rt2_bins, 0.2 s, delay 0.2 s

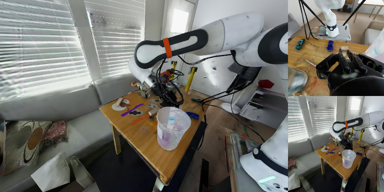R 446 106 72, -83 -5 -56, -5 100 -1, 25. Camera 392 505 371, 47 -70 -54, -83 -56 1

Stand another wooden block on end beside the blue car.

0 128 128 128 128 128 128 254
